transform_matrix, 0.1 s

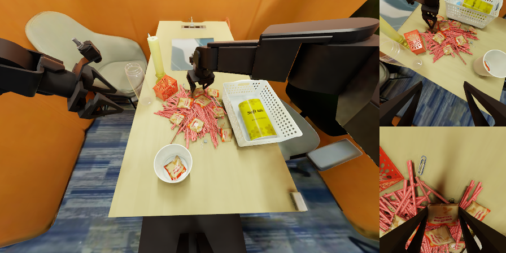R 673 -31 35, 9 8 -99, 37 -93 -4, 59. L 464 226 187, 29 -55 -79, -88 -47 1, 82. Base. Camera 221 24 443, 51 -2 -86, -2 -100 1
right matrix: 0.925 0.370 0.092 0.673 0.363 -0.928 0.078 -0.031 0.114 -0.038 -0.993 0.035; gripper: 0.059
left matrix: 0.374 -0.882 0.287 0.464 -0.692 -0.472 -0.546 0.226 0.617 0.005 -0.787 0.187; gripper: 0.082
base: 0.000 0.000 0.000

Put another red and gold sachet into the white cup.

right matrix: 0.927 0.362 0.101 0.678 0.355 -0.931 0.083 -0.034 0.124 -0.041 -0.991 0.043; gripper: 0.056
left matrix: 0.374 -0.882 0.287 0.464 -0.692 -0.471 -0.546 0.226 0.617 0.005 -0.787 0.187
